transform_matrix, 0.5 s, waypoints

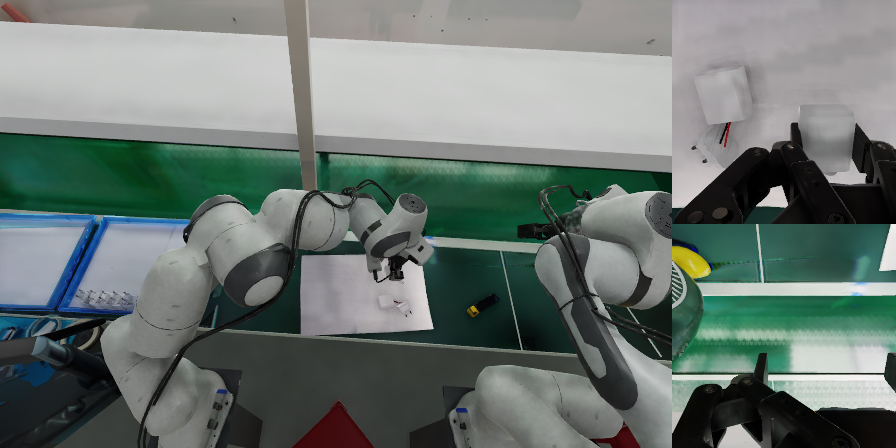R 350 -438 380, 46 -1 -89, 0 100 -1, 88. L 391 -139 57, -4 0 -100, 99 10 -4, 40. Camera -129 21 1091, 55 2 -83, 7 -100 2
right matrix: -0.889 0.003 0.457 0.350 0.000 1.000 -0.007 -0.438 -0.457 -0.007 -0.889 0.380; gripper: 0.088
left matrix: -0.099 0.994 -0.044 0.391 0.995 0.099 0.003 -0.139 0.008 -0.044 -0.999 0.057; gripper: 0.040

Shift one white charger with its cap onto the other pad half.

left matrix: -0.095 0.995 -0.005 0.393 0.995 0.095 0.007 -0.120 0.007 -0.004 -1.000 0.032; gripper: 0.000
